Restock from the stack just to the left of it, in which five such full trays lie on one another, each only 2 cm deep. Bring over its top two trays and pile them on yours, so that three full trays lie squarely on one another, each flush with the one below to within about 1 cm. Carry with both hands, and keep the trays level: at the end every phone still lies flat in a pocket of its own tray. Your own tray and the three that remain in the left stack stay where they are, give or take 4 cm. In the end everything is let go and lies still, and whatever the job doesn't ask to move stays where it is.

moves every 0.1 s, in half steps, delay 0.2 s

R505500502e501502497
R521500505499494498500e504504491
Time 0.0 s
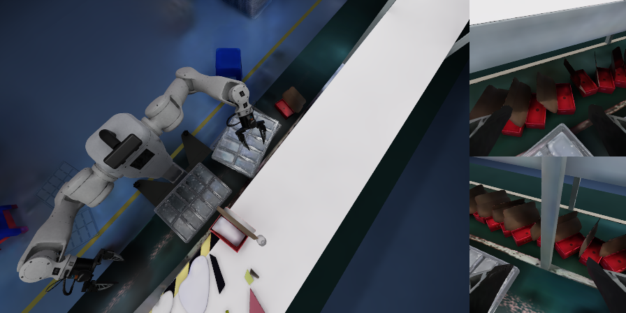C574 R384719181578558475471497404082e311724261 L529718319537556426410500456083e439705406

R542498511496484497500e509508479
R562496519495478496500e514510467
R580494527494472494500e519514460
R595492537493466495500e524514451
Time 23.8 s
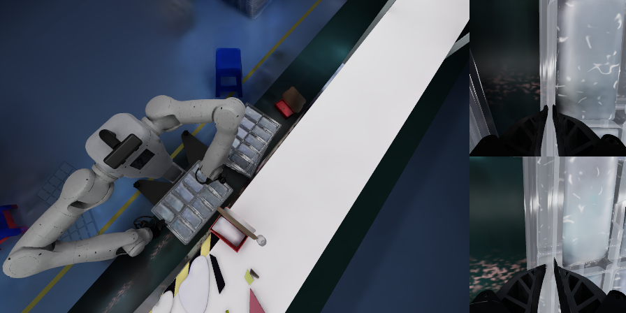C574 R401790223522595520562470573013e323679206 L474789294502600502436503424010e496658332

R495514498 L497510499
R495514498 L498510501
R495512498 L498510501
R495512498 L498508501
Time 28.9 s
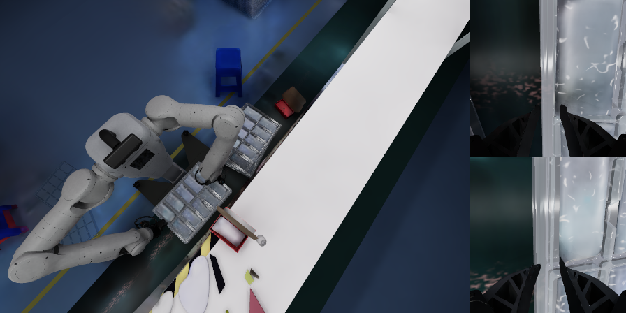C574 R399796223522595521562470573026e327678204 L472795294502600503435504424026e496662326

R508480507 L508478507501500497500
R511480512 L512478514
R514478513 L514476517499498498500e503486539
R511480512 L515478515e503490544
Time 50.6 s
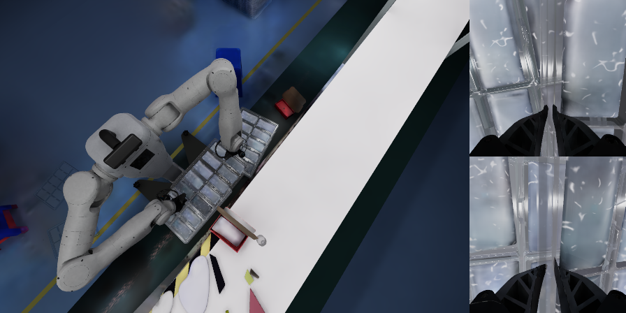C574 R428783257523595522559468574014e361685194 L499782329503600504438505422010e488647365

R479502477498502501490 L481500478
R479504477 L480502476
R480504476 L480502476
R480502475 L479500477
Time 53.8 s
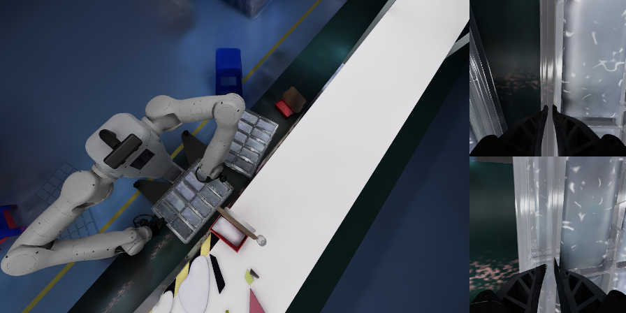C574 R402787226523595522562469572014e321680208 L475786296504600504436505424010e496657336

R492512493 L492508498
R493510492 L492508498
R493510492 L492508498
R494510494 L492506498
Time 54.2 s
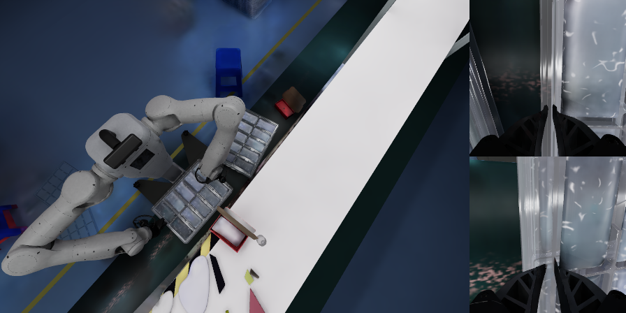C574 R401788225523595522562468572014e321680208 L474788295504600504436505424010e496659334

R493510495 L493506499
R493510495 L492504498
R493508495 L492504498
R494508494 L494504497
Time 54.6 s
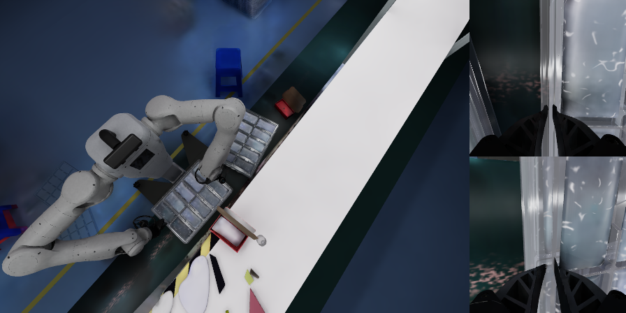C574 R401790224523595522562468572014e322680208 L473789295504600504436506424010e496660333

R494508494 L495506498
R493508495 L493506499
R493508495 L493504499
R494510494 L494504497
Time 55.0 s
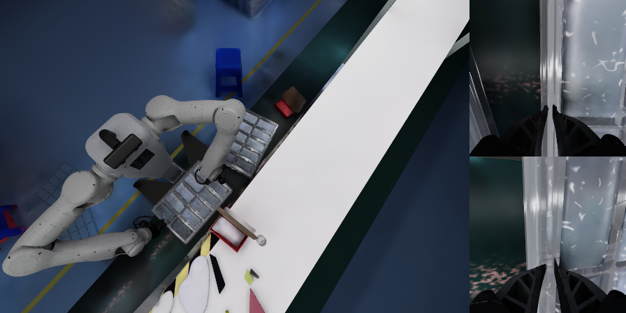C574 R400790224523595522562468572014e322680207 L473790294503600504436505424010e497661332

R494510494 L494504497
R493508495 L493504499
R493508495 L493504499
R494506497 L495504498
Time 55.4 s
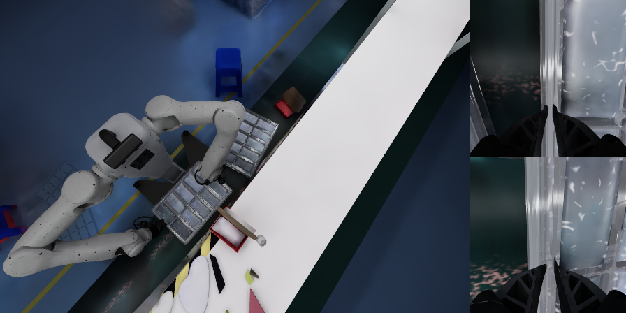C574 R400791223523595522562468572014e322680207 L473791294504600504436506424010e497661331

R495506496 L496502500
R495504496 L494500501
R494504497 L494500501
R495504498 L494500501
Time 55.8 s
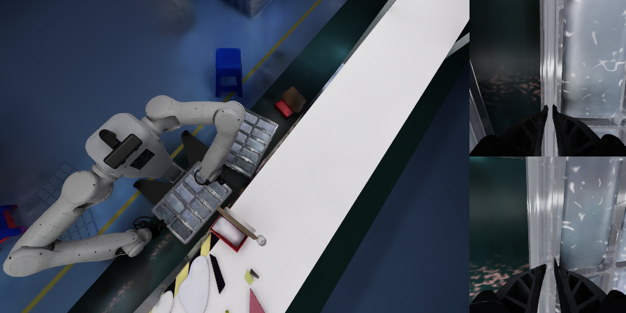C574 R400792223523595522562469572014e322680207 L472791294503600504436505424010e497662331

R495504498 L496500500
R496504497 L496500500
R496502497
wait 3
R498502501 L498502501
R495502503 L499502503500502500491
R496504502 L499504503
R501508502 L501508502
R503506501500500500514 L503508501500500500517
R503502501500500500514 L503504501500500500517
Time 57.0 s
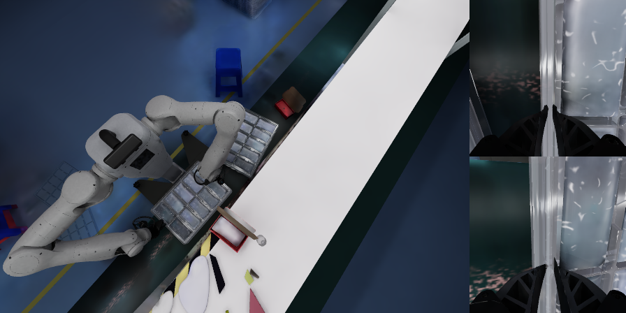C574 R399793223523595522562469572013e322680207 L471791294503600504435505424010e497662330

R503500501500500500511 L501502502500500500512
R503498505
R504498507
R504498507
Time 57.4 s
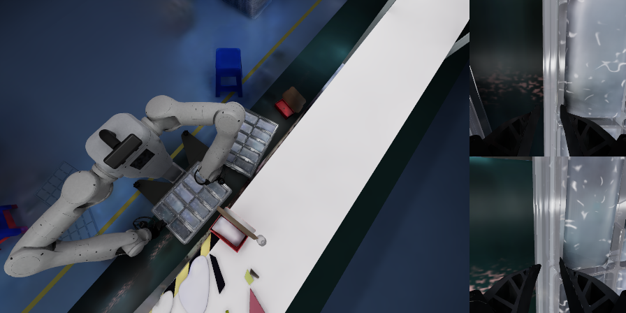C574 R398794222522595521562470572026e323680207 L472792294503600504435505424025e497663330

R503498505
R502488504 L497490499
R502478504 L499480498
R504472498 L502472499
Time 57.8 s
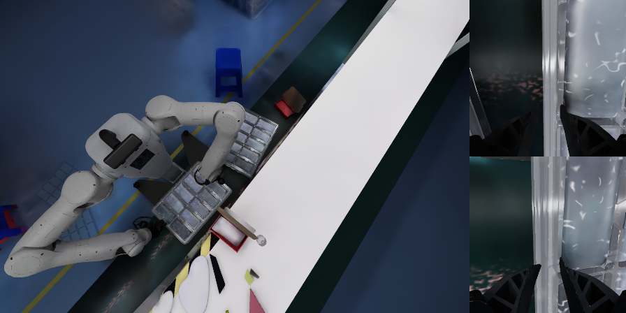C574 R398793223522595521562469572026e322680207 L472792294503600504435505424025e497662330

R504470498 L501468497
R505468497 L501468497
R505468497 L502468495
R505468497 L502468495
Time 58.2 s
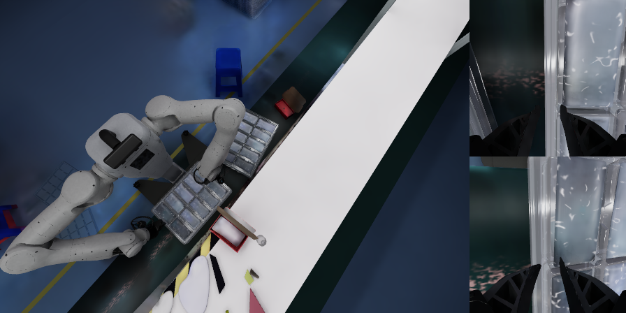C574 R398788223522595522562469572026e319680210 L472787295503600504435505424026e496659333

R504468498 L502468495
R504472498 L503472496
R504486498 L503484496
R504494498 L501494497e502506512
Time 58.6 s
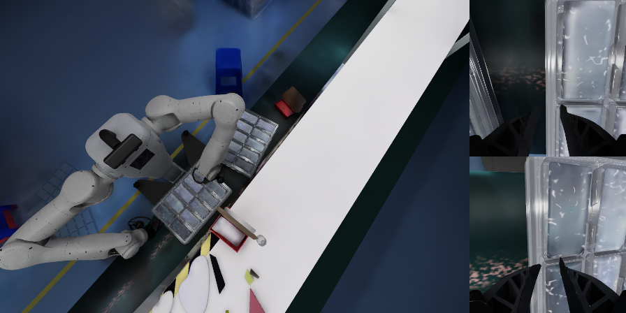C574 R398782223522595522562469572026e316679212 L472781294503600504435505424025e495655335

R503498496 Le503508510
hold
hold
hold
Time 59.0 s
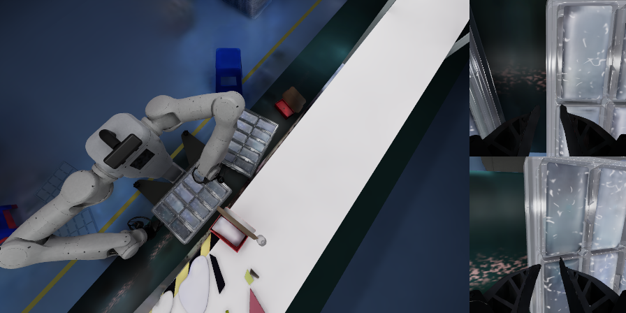C574 R398781223522595521562469572026e315679213 L472780294503600504435505424025e496655337

hold
hold
hold
hold
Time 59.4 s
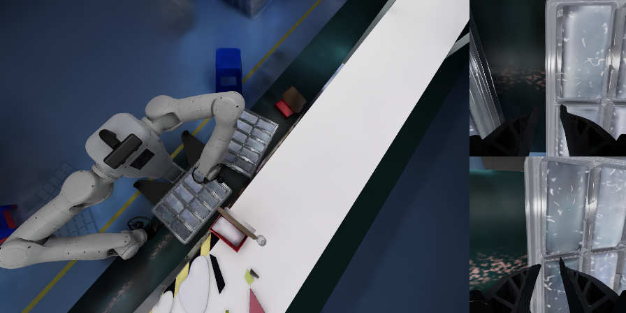C574 R399781223522595521562469572026e315679213 L472780294503600504435505424026e496655337

hold
hold
hold
hold
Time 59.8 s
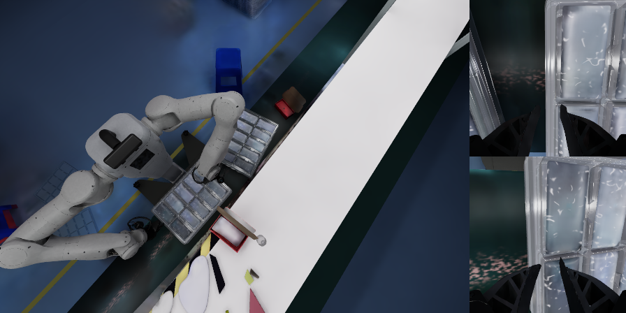C574 R399781223522595521562469572026e315679213 L472780294503600504435505424026e496655337

hold
hold
hold
hold
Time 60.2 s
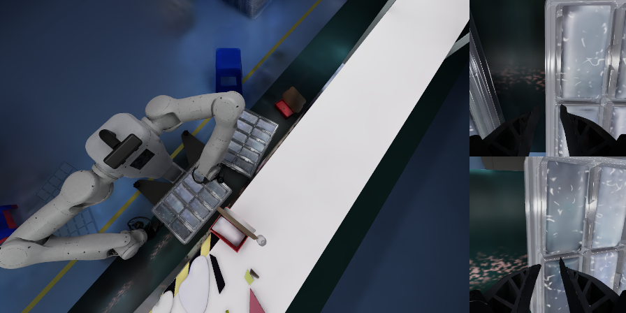C574 R399781223522595521562469572026e315679213 L472780294503600504435505424026e496655337

done
